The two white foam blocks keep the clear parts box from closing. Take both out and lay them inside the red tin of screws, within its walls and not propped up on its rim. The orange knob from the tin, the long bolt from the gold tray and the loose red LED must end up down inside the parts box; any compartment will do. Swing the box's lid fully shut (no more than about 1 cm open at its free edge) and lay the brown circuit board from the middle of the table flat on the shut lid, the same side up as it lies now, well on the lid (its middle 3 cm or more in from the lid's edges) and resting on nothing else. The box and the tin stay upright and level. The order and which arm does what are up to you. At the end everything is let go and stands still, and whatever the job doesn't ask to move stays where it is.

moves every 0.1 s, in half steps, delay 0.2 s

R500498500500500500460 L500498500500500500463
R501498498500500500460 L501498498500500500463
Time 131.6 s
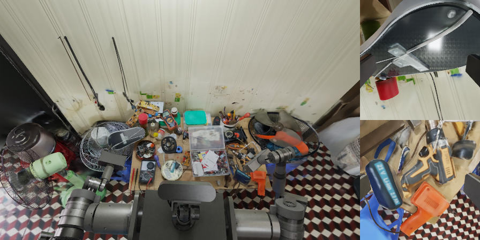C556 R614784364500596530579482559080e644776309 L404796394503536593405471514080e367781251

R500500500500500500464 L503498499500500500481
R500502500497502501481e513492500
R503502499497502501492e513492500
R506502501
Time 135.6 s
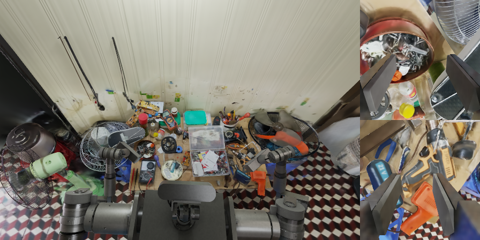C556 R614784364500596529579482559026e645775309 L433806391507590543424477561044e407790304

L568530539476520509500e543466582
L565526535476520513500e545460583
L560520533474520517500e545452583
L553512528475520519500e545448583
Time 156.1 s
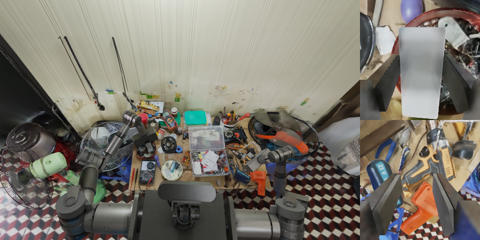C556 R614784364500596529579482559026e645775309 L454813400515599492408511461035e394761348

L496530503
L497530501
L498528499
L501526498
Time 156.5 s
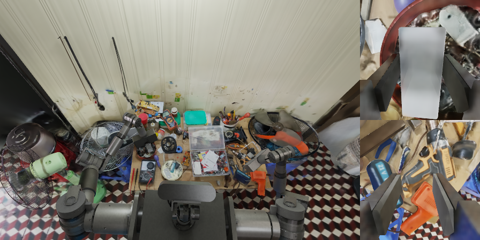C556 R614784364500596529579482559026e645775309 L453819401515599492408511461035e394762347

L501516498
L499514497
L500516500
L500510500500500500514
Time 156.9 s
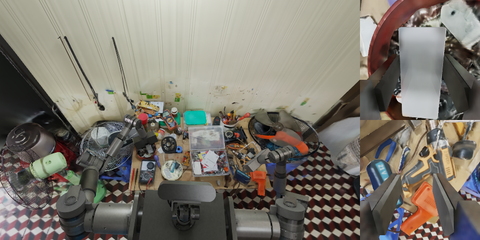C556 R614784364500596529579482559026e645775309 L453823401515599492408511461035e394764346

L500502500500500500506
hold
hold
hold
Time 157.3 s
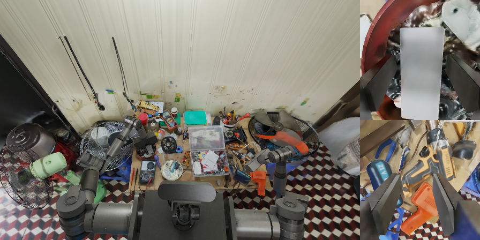C556 R614784364500596529579482559026e645775309 L453824401515599492409511461042e394764346

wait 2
L501492498
L501482498
L503478499
L503478499
L502478501500500500505
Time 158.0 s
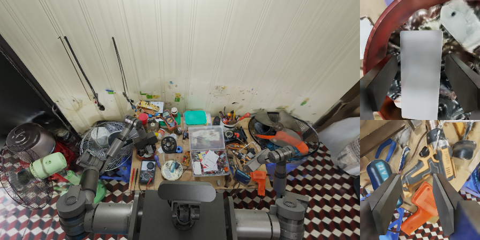C556 R614784364500596529579482559026e645775309 L453823400515599492408510461042e394764346

L502478501500500500505
L502478501500500500512
L502478501500500500510
L502486501
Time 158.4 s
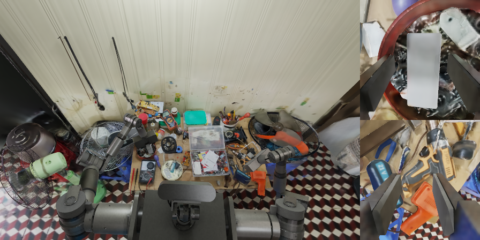C556 R614784364500596529579482559026e645775309 L454818400515599491408510461053e394763347

L500494500
hold
hold
hold
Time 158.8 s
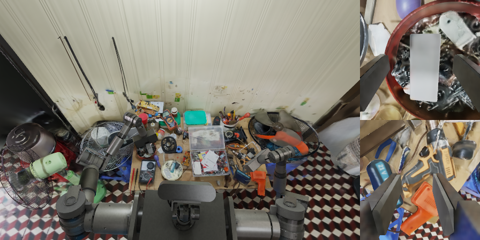C556 R614784364500596529579482559026e645775309 L454816400515599491408510462056e395762348

L525492499501502498500e513498504
L590472488504508497500e549488519
L668446467508516497500e597472533
L728422440512524497500e639456539
L755406407516528499500e663440534
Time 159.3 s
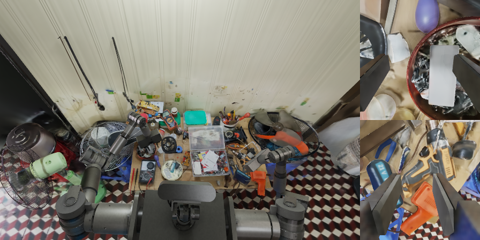C556 R614784364500596529579482559026e645775309 L471811397515599493407512465056e405758351

L749402377520530501500e675430519
L721412357523532502500e668428500
L678430354521528503500e646432486
L626452376518524504500e613444481
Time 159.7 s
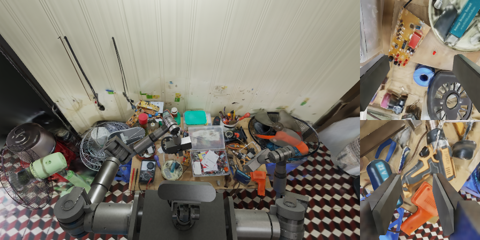C556 R614784364500596529579482559026e645775309 L519793374514599503402514484056e434747355

L571472421513516502500e568466484
L530488465506506501500e528486493
L508498493
hold
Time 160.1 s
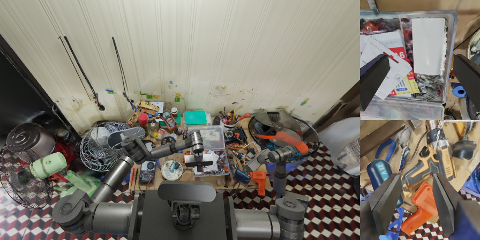C556 R614784364500596529579482559026e645775309 L536786356514599510401514497056e452739353

hold
hold
L497510501500500500495
L496522503499500502495
L495528502
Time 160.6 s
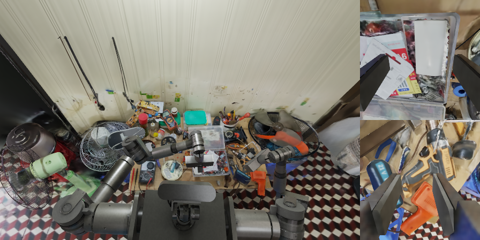C556 R614784364500596529579482559026e645775309 L536786357513599510401514496055e452739352

L496530500499500502500e504528482
L496530500498500504500e506532478
L500530496
L499526497
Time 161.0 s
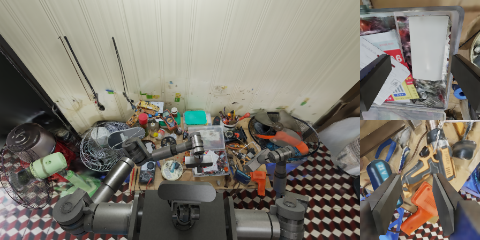C556 R614784364500596529579482559026e645775309 L535792358512599510401512496053e452743351

L498524499
L498522499e501526483
L501518498e503526479
L505510494
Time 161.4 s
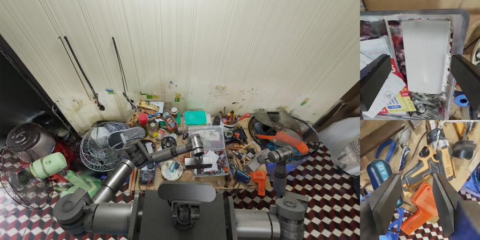C556 R614784364500596529579482559026e645775309 L535797358511599510401512497053e452746348

L508504497
L509500500
L509500500
L505506498e508508488
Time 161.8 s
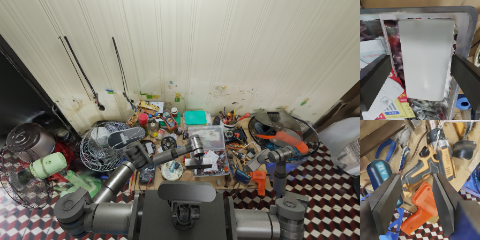C556 R614784364500596529579482559026e645775309 L536799358511599509401511496053e453748346

L503512499
L502510496
L501506498
L500502500500500500495
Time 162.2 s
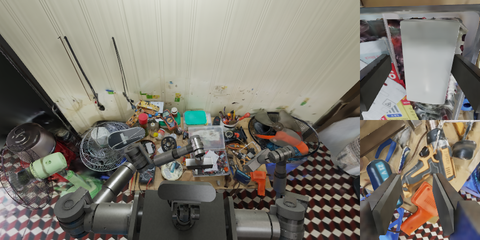C556 R614784364500596529579482559026e645775309 L537800358511599509401511496053e454749345

L500500500500500500495
L501500498500500500492
L501500498500500500492
L500500500500500500492
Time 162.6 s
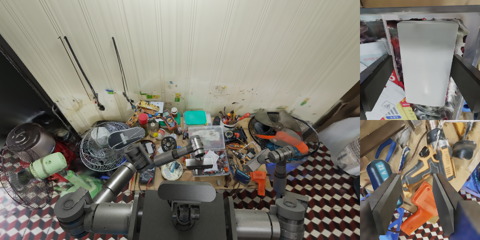C556 R614784364500596529579482559026e645775309 L537800358511599509401512496046e454750345

L500500500500500500492
L500500500500500500492
L500500500500500500495
L500500500500500500495
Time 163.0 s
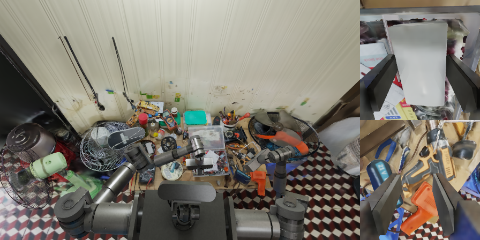C556 R614784364500596529579482559026e645775309 L537800358511599509401512496041e454750345

L500490500500500500506
L500480500
L500474500
L499470502
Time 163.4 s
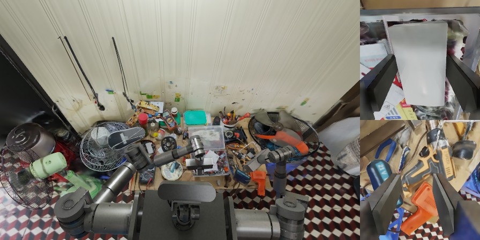C556 R614784364500596529579482559026e645775309 L537799357511599509401512496041e454748346

L501472503
L500472504
L500472504
L501472503
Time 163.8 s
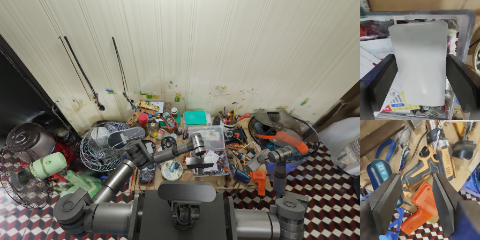C556 R614784364500596529579482559026e645775309 L537794357511599509401512496041e454744348

L500482504
L500494504
hold
hold
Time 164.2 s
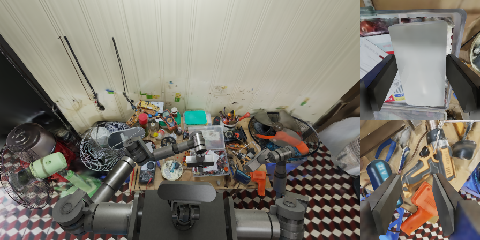C556 R614784364500596529579482559026e645775309 L537790358511599509401511496041e453740351

hold
L492500507e492504503
L470504530497496496500e465522508
L435510562494492490500e431548509
L395524590492488489500e395572506
L352540607492482489500e371586496
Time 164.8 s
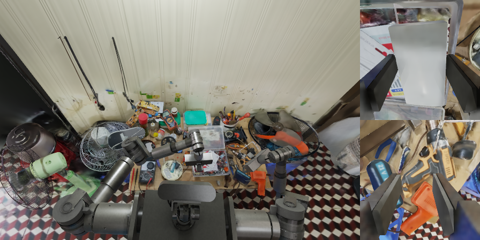C556 R614784364500596529579482559026e645775309 L532790364514599508401515494041e446745352

L312552612495476493500e352592480
L272566606496472498500e341592462
L248570588501472503500e340582446
L241568565503472508500e347568436
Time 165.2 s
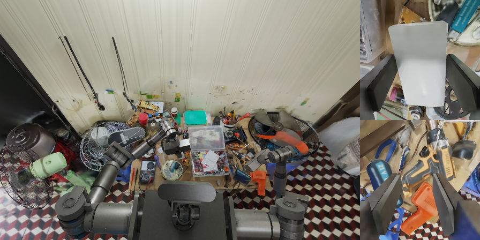C556 R614784364500596529579482559026e645775309 L496798386518598508404520481041e420760348

L260558538503474512500e369550435
L306542516500480513500e400532446
L378526504500488509500e439516464
L451512501500494504500e475506483
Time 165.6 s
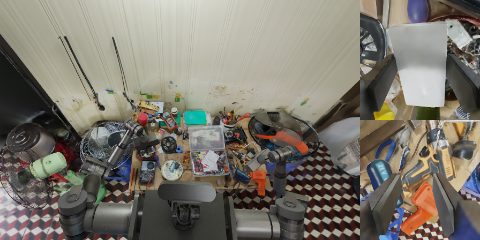C556 R614784364500596529579482559026e645775309 L453808396511599513407514467041e397771339

L489504499
hold
hold
hold
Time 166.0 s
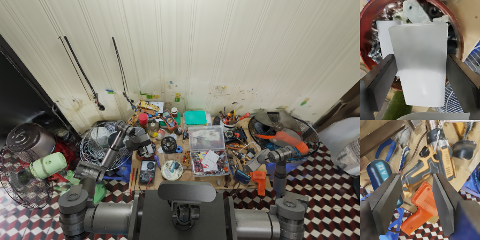C556 R614784364500596529579482559026e645775309 L442811396507599513408512464041e390773335

L497510501500504500500
L496520503500508500500
L496524503500508500500
L493524501500508500500
L494524499500506500500
L496526500500506500500
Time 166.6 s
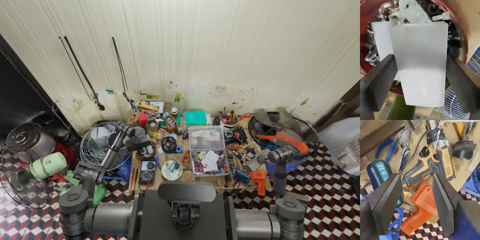C556 R614784364500596529579482559026e645775309 L442814397508599513406512469041e389774334

L497526501
L497526501
L498524499
L499524497
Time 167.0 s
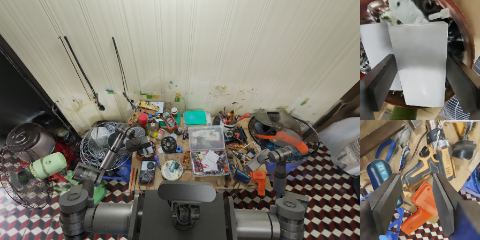C556 R614784364500596529579482559026e645775309 L442819397509599513405512472041e388775332

L499520497
L498516499
L500508500498500499514
L498504499498500499506
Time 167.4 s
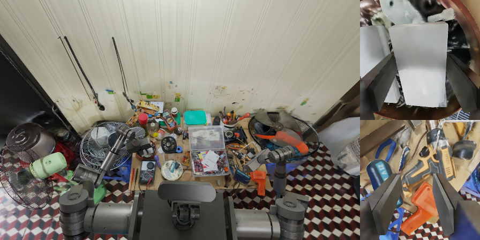C556 R614784364500596529579482559026e645775309 L441823397509599513405512472041e387776330

hold
hold
hold
hold
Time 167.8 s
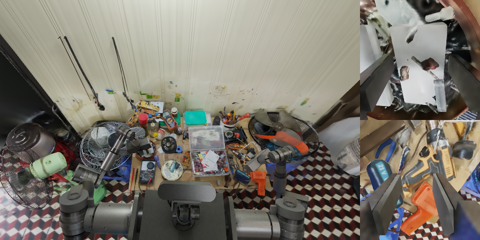C556 R614784364500596529579482559026e645775309 L441824397509599512405512472048e387776330

hold
L501490498
L503478499
L503474499
L504472502
L502472501
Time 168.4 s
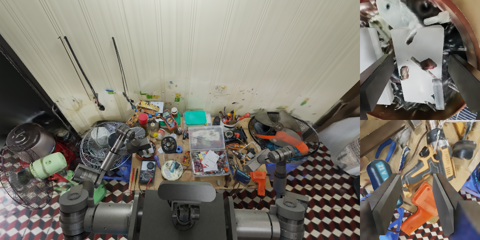C556 R614784364500596529579482559026e645775309 L441822396509599512405512472048e387775331

L502472501
L502476501502504501500
L502480501502508501500
L502480501503516499508
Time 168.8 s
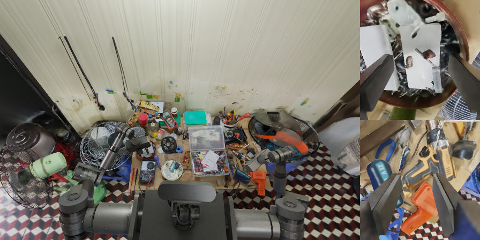C556 R614784364500596529579482559026e645775309 L441816396509599512405512473048e387774333

L502476501504522500508
L499474502504526500500
L499474502505528498500
L496484503503514499500
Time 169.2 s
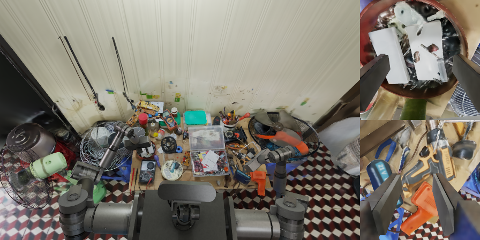C556 R614784364500596529579482559026e645775309 L442812396511599513402513486056e386772334

L496494503
hold
hold
hold
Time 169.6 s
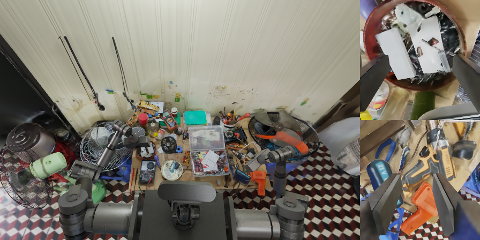C556 R614784364500596529579482559026e644775309 L442809396513598513401513496056e384771335

R485502504500494500500e494502504
R443508513498474504500e474504518
R388514522495450506500e444508538
R336516524494430508500e418506556
R297512516497414507500e399502567
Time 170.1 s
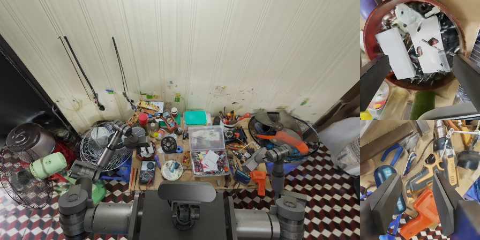C556 R603786366493596526566485573026e638776313 L442809396513598513401513495056e384771335

R276506504497406505500e386492572
R271500488501402503500e378484570
R281494471504402502500e380476562
R305494458504410500500e388472553
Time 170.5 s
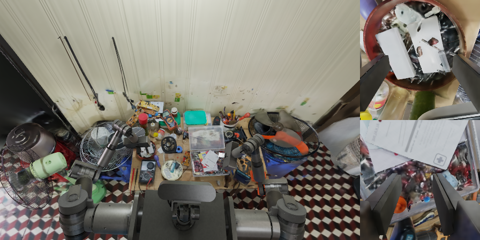C556 R560788367476596514506487599026e619775325 L442809396513598513401513495056e384771335

R340494455507424499500e405470541
R384494460506442496500e426474529
R432496474504466497500e454482518
R472498489503488499500e481492507
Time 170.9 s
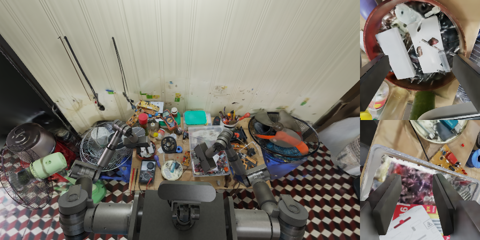C556 R527788359473596502452484586026e601770334 L442809396513598513401513495056e384771335

R495500497
hold
hold
hold
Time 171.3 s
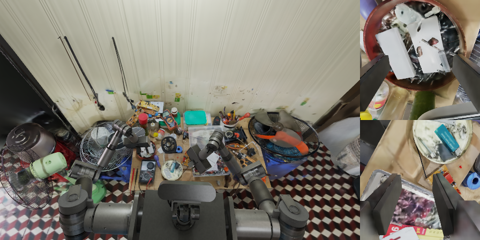C556 R523787357473596502447484583026e596768336 L442809396513598513401513495056e384771335

R496502500500496500500e496498500
R484512501500488496500e483496503
R470524503501476489500e468490507
R457534502502466486500e454486509
R451542501503458484500e446482507
R449548500503454479500e439480507
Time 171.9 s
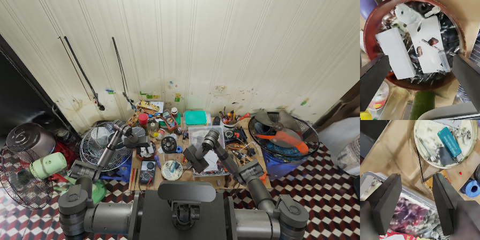C556 R519792358480598499433487573026e590767337 L442809396513598513401513495056e384771335

R453550502504452478500e436476505
R460548501504452478500e437476503
R468544502504456478500e443478499
R476536504503462479500e450480498
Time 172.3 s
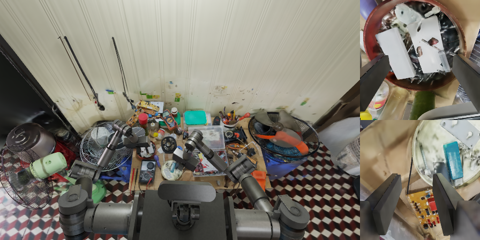C556 R510803359496600497410497544026e579763338 L442809396513598513401513495056e384771335

R483526503503472484500e461484499
R490516502502484490500e479490499
R496506498500494496500e491496500
hold
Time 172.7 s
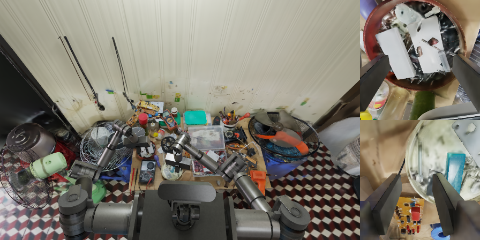C556 R506809360508600500403508524026e571760337 L442809396513598513401513495056e384771335

hold
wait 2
R499510502500500500495
R499520502500500500495
R499524502500500500495
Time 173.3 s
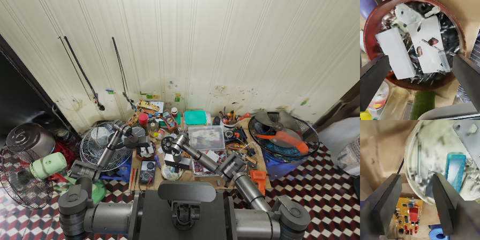C556 R506809360508600500403508524023e570759337 L442809396513598513401513495056e384771335

R497526501
R498526499e493516481
R500526500e492516480
R497526496
